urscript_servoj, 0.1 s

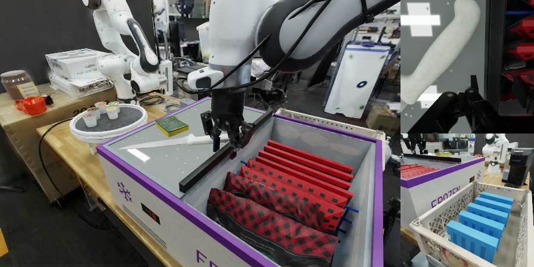R joints -11 26 48 -104 -21 121 -58, 541 327 264, -2 1 -100, -98 -20 1, 47. Camera 258 629 553, 68 -53 -50, -62 -78 -1
servoj([-0.2000, 0.4608, 0.8343, -1.8223, -0.3707, 2.1146, -1.0176])
rq_move(117)

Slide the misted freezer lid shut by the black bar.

servoj([-0.1800, 0.4771, 0.8237, -1.8117, -0.4015, 2.1165, -1.0206])
rq_move(119)
